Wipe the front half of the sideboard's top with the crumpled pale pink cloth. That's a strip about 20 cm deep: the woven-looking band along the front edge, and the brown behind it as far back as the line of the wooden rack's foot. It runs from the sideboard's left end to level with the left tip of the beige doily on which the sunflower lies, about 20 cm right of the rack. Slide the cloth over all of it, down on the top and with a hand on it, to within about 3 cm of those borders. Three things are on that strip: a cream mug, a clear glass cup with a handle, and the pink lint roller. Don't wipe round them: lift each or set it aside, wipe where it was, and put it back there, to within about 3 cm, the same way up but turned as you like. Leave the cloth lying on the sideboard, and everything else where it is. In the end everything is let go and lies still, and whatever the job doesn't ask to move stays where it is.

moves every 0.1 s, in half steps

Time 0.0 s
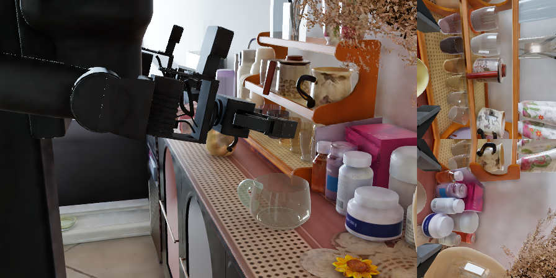C515 R533542429591524534535497407107e404501389 L510544541597525507507498400107e376502527

R500502508498496499500 L498502506503504503500
R498502516496492501500 L498504514505506503500
R496506532491484502500e532498434 L496508530511514507500e499484584
R496506547489476501500e545500415 L494512540515520512500e499474607
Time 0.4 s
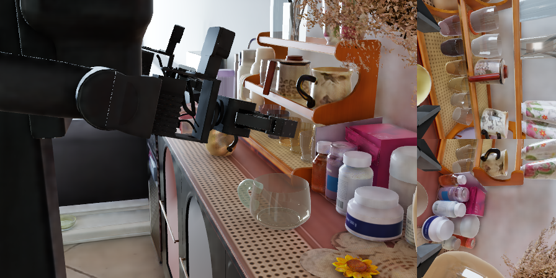C515 R533543433588526539542493410107e407502383 L509545545596528502501503400107e376500535

R492508562487466501492 L492516547523526516493
R493506564485466500492 L490516553525526515493
R493506564485466500489 L488516561525526515491
R493504566486466498493 L488518561523526516494
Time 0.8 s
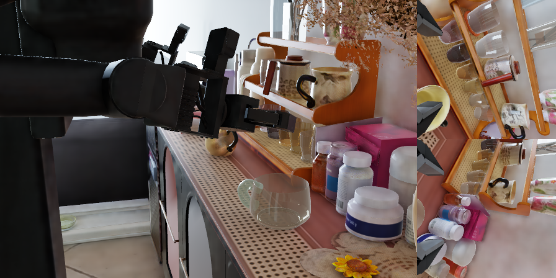C515 R531546446576533556563484424096e417505372 L507548556591539489481517403098e377496551

R495506567484466498492 L490518561525526517493
R495506567485466500495 L491516560525526517500
R495502567485466500493 L491516560525526517494
R495502565486468498495 L492516562523526516500
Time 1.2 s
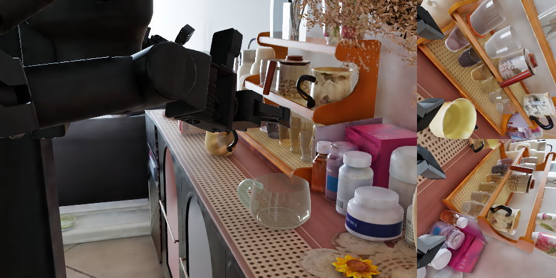C515 R529549458561541568579477443088e431512366 L505552567583552480460529413091e381491563

R495502567486466498493 L490516561523526516494
R495504567485466500495 L490516561525526515495
R497500567486466498492 L487518557523526514493
R495500567486466498495 L483518556523526516495
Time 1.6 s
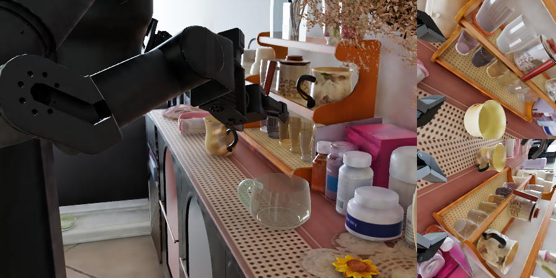C515 R527551471543550575590474466080e449521365 L503556579572565474441536428084e386487572

R490502570486468498492 L480518553523524516492
R483502572486470498494 L479516548521524514494
R486498552492478498500 L486512531512516509500
R484498552494482498494 L489510528510512509494
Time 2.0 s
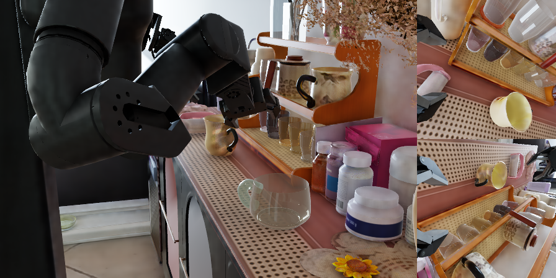C515 R524552483529557577595471486073e467528370 L499558587562574473428539442077e390484578

R474504559490480499495 L484512531514516510495
R468500568492478500500 L485512535516518510500
R470500569492478500494 L485514533514518510495
R468502568492478500495 L485512533514518510495
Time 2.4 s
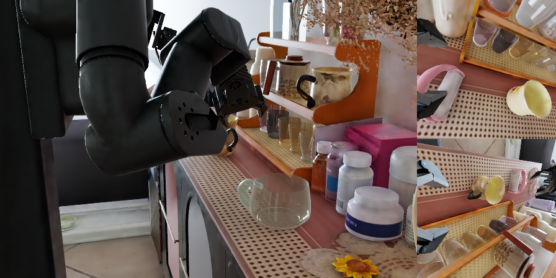C515 R519553493519563576596472500068e478532378 L496561593554580474420539454072e393482582

R467500570492476500500 L483512535515516512500
R481498542494486498500 L491508520509510506500
R483498543494486498494 L493508519509510506495
R471504556492482500494 L487512527512516509495
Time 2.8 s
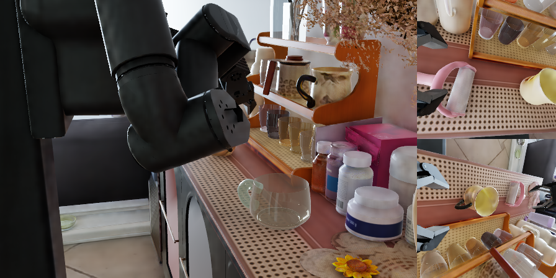C515 R513554505508567573595473515061e490535390 L493563599546586476413537467067e396480585

R466502568492478500500 L485512533514518510500
R479500542494486498500 L490508522509510506500
R483500541494488498495 L491506520509510506495
R471504554490482499495e532498568 L487510527512516509495
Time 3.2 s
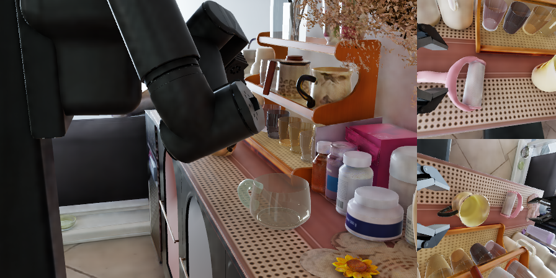C515 R507555515500571570593474527057e499535402 L490565604539590479409534478063e399479587

R467502564492478500500 L486512531514516510500
R479502542496486501500 L491508520509510506500
R486502531494490500495 L492506516507508506500
R483502535494490500495 L491506518509510506500
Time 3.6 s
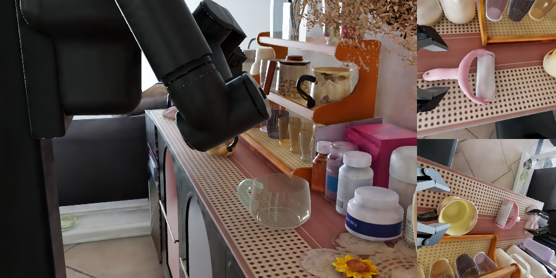C515 R504556523493574566590476536053e503534412 L488567608533593482406531487061e401478589

R483500535496488499500 L494506517507510506500
R485502525496490499500 L495504513505508505500
R488502522496494499500 L495504511505506503500
R489502518498494501500 L496504507505504503500
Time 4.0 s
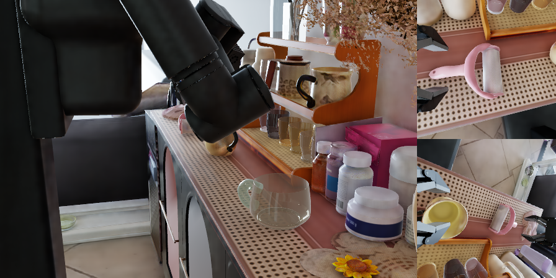C515 R500556529489576564587477543050e506532419 L487568611529595485404528494061e404477591

R490502514498494501500 L496504507503504503494
R493502513 L498502508503504503494
R492500514498496499500 L498502508
R493502513496494499500 L498502508503504503500
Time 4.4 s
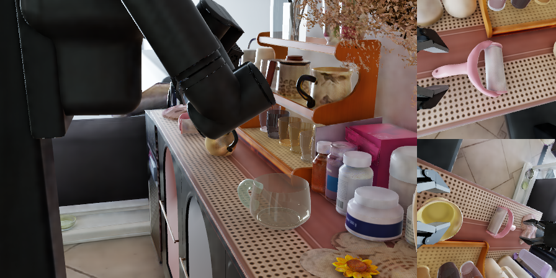C515 R499556532487577562586478546050e507531422 L486568613527595486404526496056e404477591

R494502509 L497502505
R497500505
hold
hold
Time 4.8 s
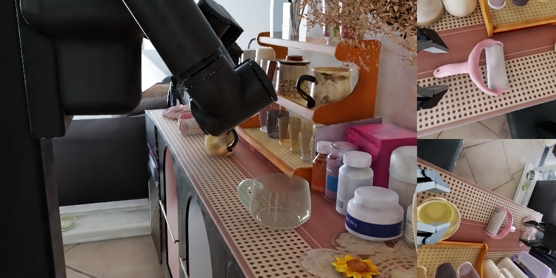C515 R499556533486578562585478547050e507531424 L486568613526596487403526497056e405477592

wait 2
R498514499 L502510499
R496528499 L505518497
R495550497 L509536496500502500500
R495564497 L514548495
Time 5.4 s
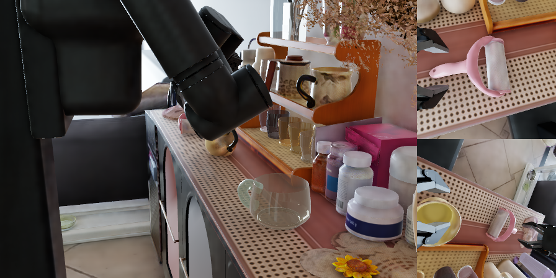C515 R498562533486577562585477547050e505532422 L488573613526596487403526498056e408477593

R495558495 L514552493
R495544495 L515552491500502500500
R497522497 L512540495
R499508498 L507528496
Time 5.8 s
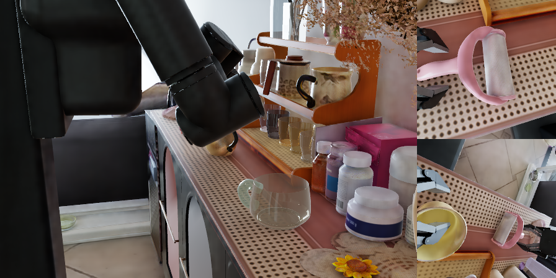C515 R497569533486578561585478548050e502534420 L490582612526596486403526499056e414478596

R500502500499500502460 L504514499500502500460
R500502500499500502460 L502504499500502500460
R500500500500500500462 L502500501500500500460
R500500500500500500481 L502500501500500500462
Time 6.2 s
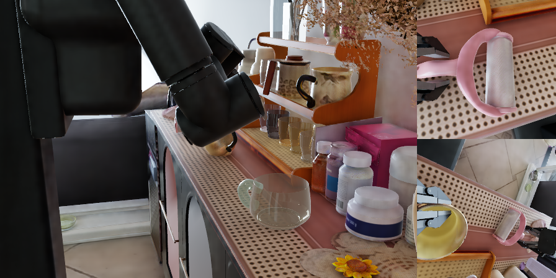C515 R498569533486578561585478547011e502534420 L490583612526596486403526500039e415478597

R498500499500500500490 L502500499500500500462
R498500499500500500490 L502500499500500500462
R498500499500500500490
R498482499 L500478500
R498464499 L500458500
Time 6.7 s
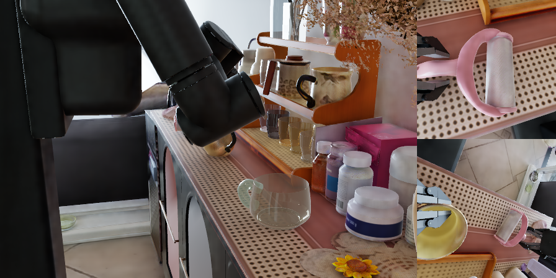C515 R497568532485579560586480548011e503534420 L490581611524596486403525501039e414478596

R503450505 L504446501
R504444507e529482516 L504446501
R505464505e522486510 L504466501
R507482506 L504488501
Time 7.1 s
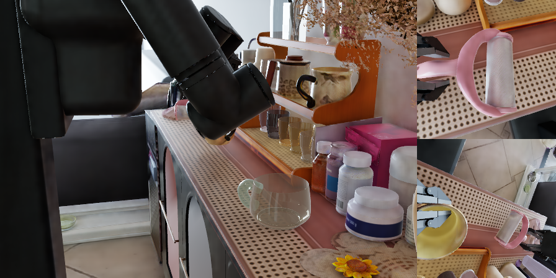C515 R497561532485578560585479548011e506532422 L490573611525596486403525501039e410478594

R503492505
R503494505
R503494503
R503494503
R503494503
R503496503
R501496502
hold
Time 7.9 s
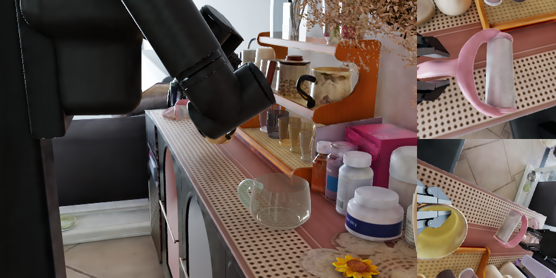C515 R497561533486578561585479548011e507532422 L490573611525596486403526500039e409478594

hold
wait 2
R507500487500502500490 L504500485
R514500477 L508500469500498500490
R523504459500506500490 L512500447498496499490
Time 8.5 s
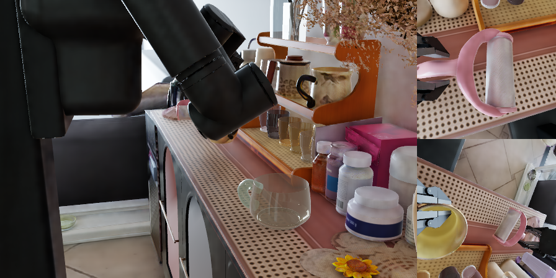C515 R499560530487578562586478546011e507531419 L492573607526596487403526499039e408478594

R526504449499508502490 L511502433
R528504447499508502490 L513502427499498502490
R529504446500508500490 L513502427
R527504445500508500490 L513502425498498499490
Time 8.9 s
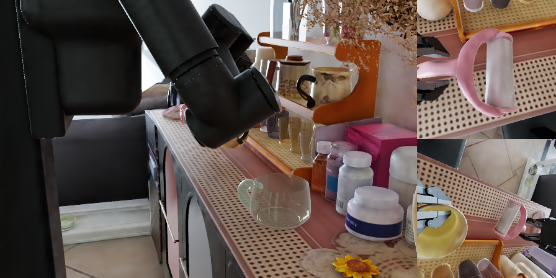C515 R505560519490577563588478541011e506532409 L495573594526596487403526496039e407478593

R527504443498510501490 L513502425
R518504461498508501490 L509502449
R512504464499510502490 L512502447500500500490
R514504456500514500490 L516502438
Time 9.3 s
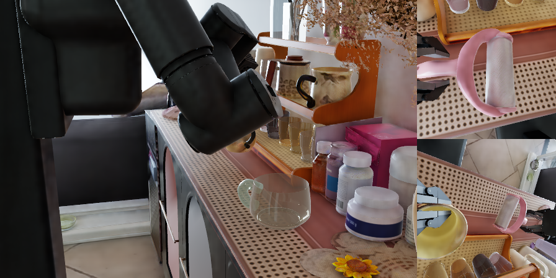C515 R510560511495578563591478535011e504532401 L498573582526596488404526494039e408479593

R518506447500518500490 L516502422498500499490
R510504463499512502490 L512502447
R507504465499514502490 L510502447499500502490
R511502457499520502490 L514502438502496501490
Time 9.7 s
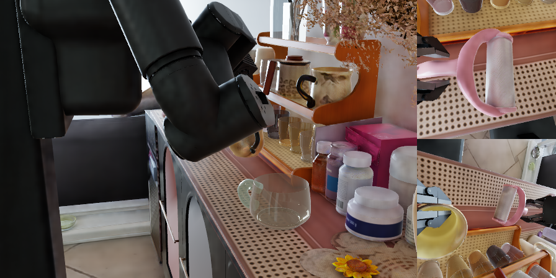C515 R513560503502577563595478524011e499532394 L501573571527596489404526492039e413479595

R511504449499522502490 L517500420
R505504466499514502490 L511500443
R505504466499516502490 L512500445498502501490
R509504459500520500490 L514502438
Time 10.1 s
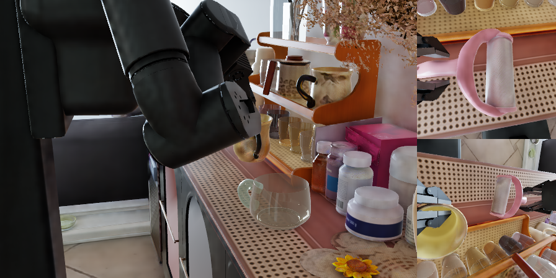C515 R515560496510577563597478513011e494533389 L503573561527596489404526489039e422479599

R509506451498522501490 L517500426500500500490
R503506466497514503490e458510487 L511498449
R504502468499516502490e452510487 L511498449
R502506461501520502490 L514502438502500501490
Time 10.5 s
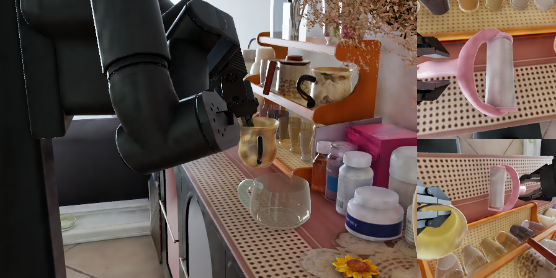C515 R518560488518578560597478500011e486534386 L506574549527596488404526486039e443473603

R506506452499522502490 L519498426
R505506464499516502490 L510500445
R502512469499514502490 L507510448500502500490
R504518468499514502490 L507516448
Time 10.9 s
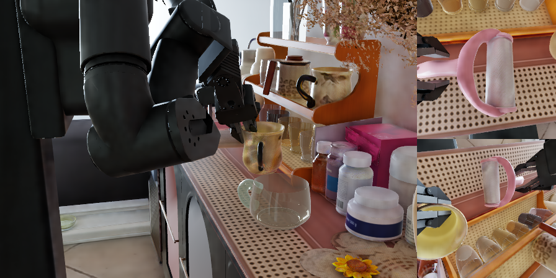C515 R520561480527577558596478485011e477535382 L509574536528596490404526486039e465473600

R504520470499514502490e438504492 L510516445499500502490
R500516477499510502490e444504500 L506514460
R493524488499504504490 L505520474
R494526492 L502526486
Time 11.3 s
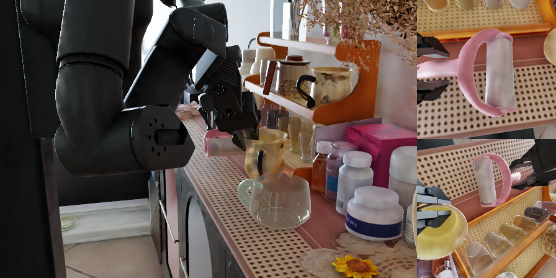C515 R521564477530577556595478480011e468535381 L511577530527596490404526486039e475478596

R498524493498502501490 L499524489
R498520493e465502505 L499520489
R497516495499502502490e465502507 L499518489
R493518496 L498514491
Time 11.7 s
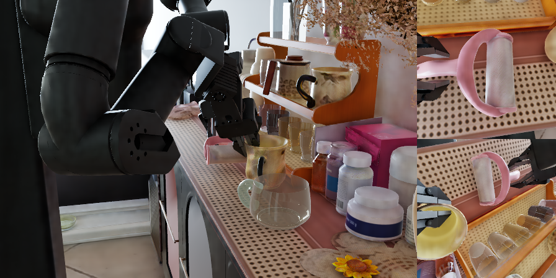C515 R521567476531578555595478478011e463535382 L511580528527596490404526486039e477480594

R494516498 L499514496
R496514499 L499516498
R496512499 L496516499
R496508499500500500537e484500504 L497510497500500500519
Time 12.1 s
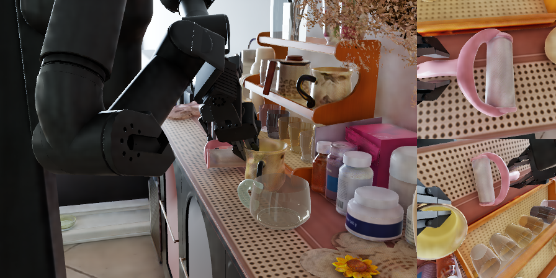C515 R521569475531577555595478478014e461535382 L511583528527596490404526486039e478482594

R496504499500500500537e486502505 L499504498500500500519
R492508500499500504530 L499502498500500500517
R494508498499500504511 L498502499500500500505
R494508498
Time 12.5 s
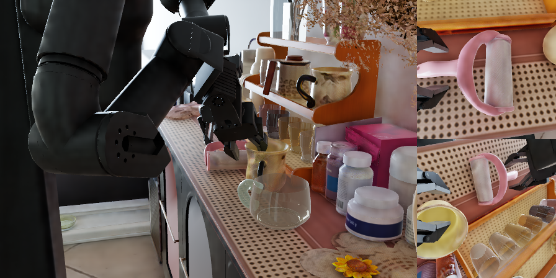C515 R521569476531577555595478478046e460535382 L511583528528596490405526486056e478482594

R496506499
R498504499
hold
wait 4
R500486500 L498488501
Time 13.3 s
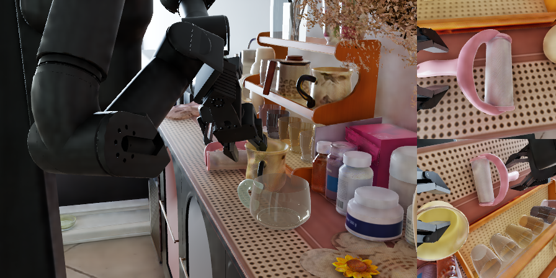C515 R521569475530578555595479478047e460535382 L511583528527596490404526486056e477481594

R500474500 L493476502
R505450497 L488454513
R509436488 L484438523500498500500
R524444471e519496492 L484446543500492500500
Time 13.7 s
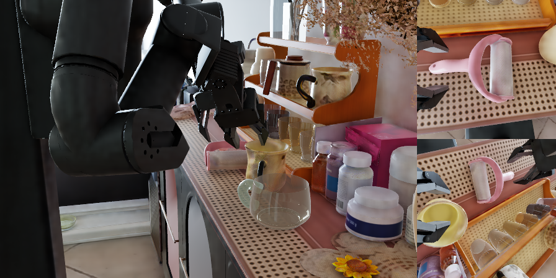C515 R522560473530578555595479478047e466535382 L507574531526596490404525485056e471477597

R534460457e490492483 L485460558499488502500
R526480457 L489474551499490502500
R524490455499506498500 L490484553499488502500
R526500449500510500500 L487494565499486504505
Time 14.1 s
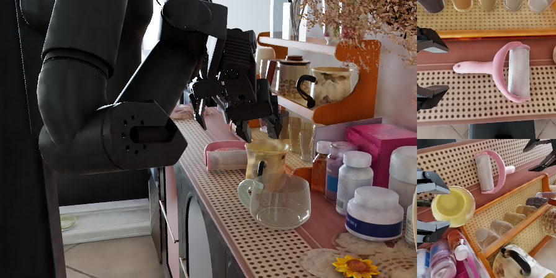C515 R527556465531578555595479476047e463533378 L504570542524597492405522479057e456473602

R530504442499512502500e448492495 L485498573501484504500
R518502463500508500500e459498506 L491498543499490502500
R513508466499514502500 L493498542499490502500
R515508458499518502500 L489498559499486504500
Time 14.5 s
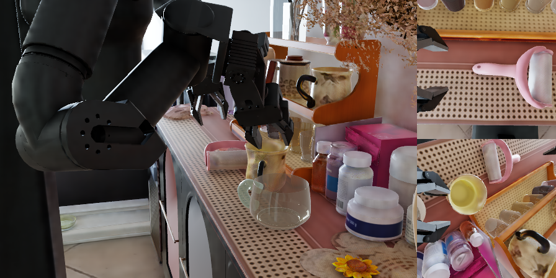C515 R532557456535578552593479468047e456532378 L502570553522597494406520473060e440474603

R519508451501522502500 L485500573499482504500
R510504470501514502500e462502517 L491500543499488502500
R508504469499516502500e465504522 L489500543499490502500
R512510462501522502500 L487500559499488504500
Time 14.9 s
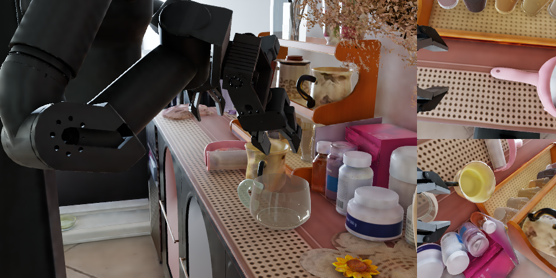C515 R534558448540578547588481457047e449533381 L499570564520598496408517465060e426477600

R515512452501524502500 L482502576500482506500
R508508471499514502500 L490500547501490504500
R508506471499516502500 L490500545499490502506
R513508460501522502500e474504528 L487500559499488504506
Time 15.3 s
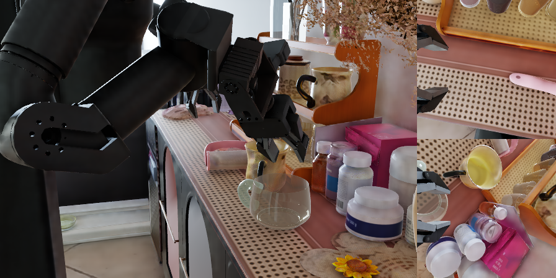C515 R537560441545579542582482445047e445533384 L497570575517599497410514458064e417478598

R517510451501524502500e473506532 L484500576501484504505
R510508471499514502500 L492498546501490502500
R509504475499514502500 L490498545501490502500
R510506470499516502500 L487500559499488504500
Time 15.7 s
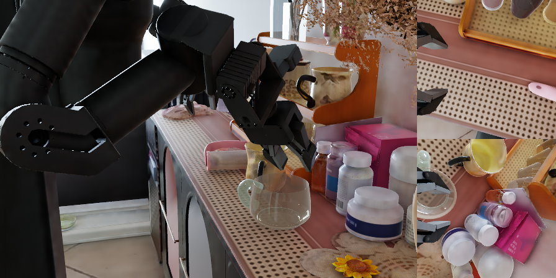C515 R538561435548579537576484437047e442533387 L495570584514599498413512453066e413479596

R514506462500520500500 L484500576501486504500
R509504475500512500500 L492498547501490502500
R503504488501506502500 L492498546501490502505
R503502488499506502500 L489500559499488504505
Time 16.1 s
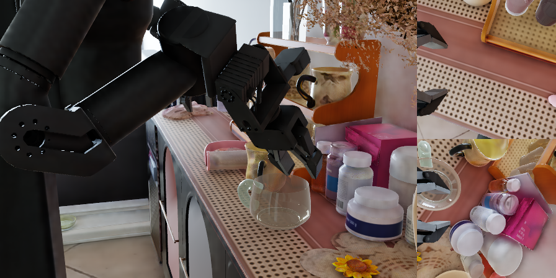C515 R540562430551580532569484430047e441534390 L492571597511599500417509445069e411479595

R505502487500508500500 L487498575499486504500
R504500493e495502513 L492496547499492502500
L494496546501490502500
L491498560501488502500
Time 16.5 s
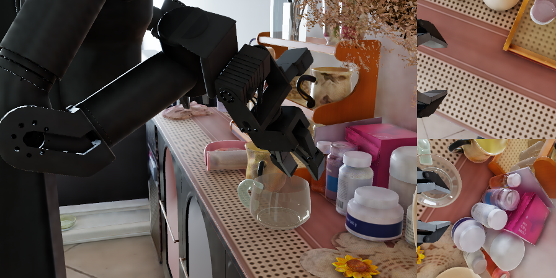C515 R541562428552580531567484428047e440534391 L489571609508600500421507439071e410479594

L489498574501486502500
L495496544499492502500
L495496544501492502500
L493496558501488504500
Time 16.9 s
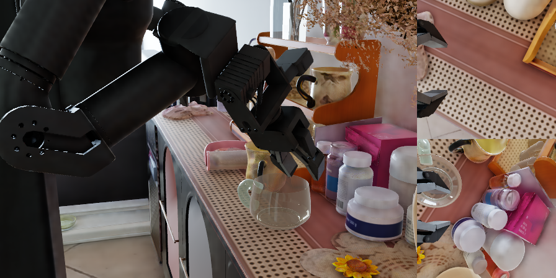C515 R541562428552580531567484428047e440534391 L486571620505600501426505433071e411479595

L489496574501486504500
L497496545500492500500
L495498544499492502506
L491498560499490504506
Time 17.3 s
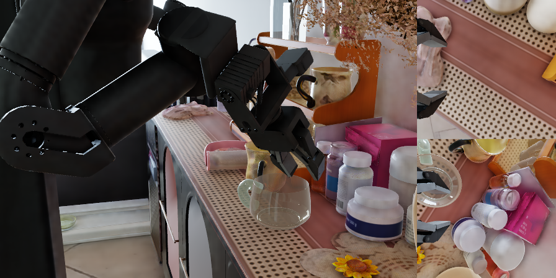C515 R541562428552580531567484428047e440534391 L484571631502600501431503428074e414478596

L488498569501488504505
L495498542501492502500
L497498534499492502500
L495498534499492502500
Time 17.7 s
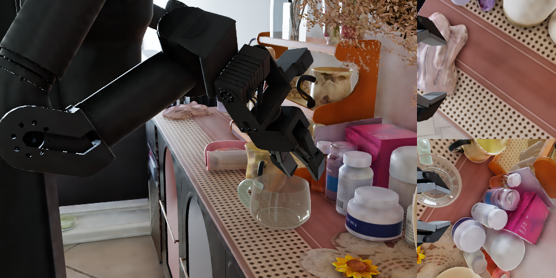C515 R541562428552580531567484428047e440534391 L482571641500600502436501424077e418478598

L495498536501494502500
L497498526499496502500
L498498522
L499498518500496500500
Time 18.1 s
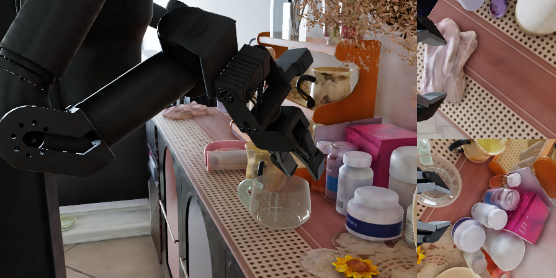C515 R541562428552580531567484428047e440534391 L481571646498600502438501422077e421477599

L498500514
L500498515500496500500
L500498515
L500498515
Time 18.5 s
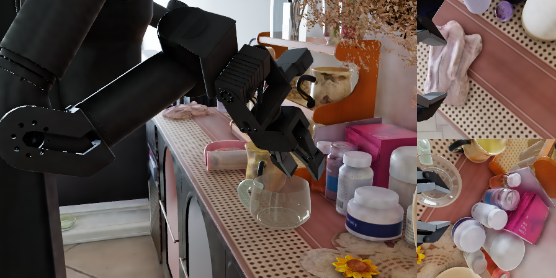C515 R541562428552580531567484428047e440534391 L480571649498600502440500420077e422477599

L500500508500498500500
L503500505
L504498501
hold
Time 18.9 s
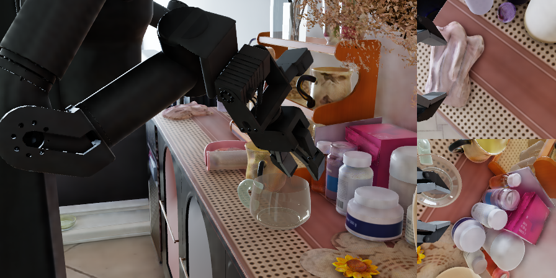C515 R541562428552580531567484428047e440534391 L480571650497600502440500420077e424477600

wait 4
L500506506499494502500
L499514510499488502500
L500528516501486502500
L497540518503484503500
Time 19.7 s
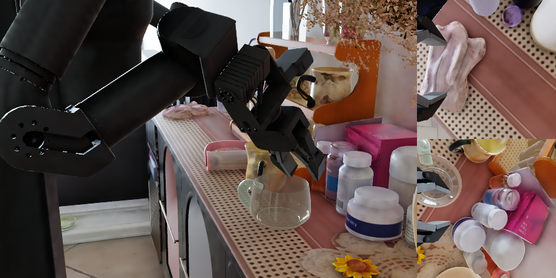C515 R541562428552580531567484428047e440534391 L480574652497600502447500415077e427476601

L496546514503490505500
L497548505
L494538500
L492528500
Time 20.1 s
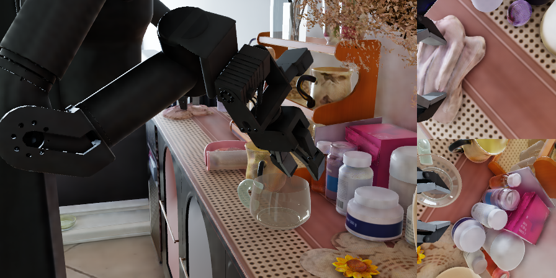C515 R541562428552580531567484428047e440534391 L481582654497600503451501413078e437475602

L484518514502512507500
L474510528506522510500
L463506540511528513500
L459506545510528515500
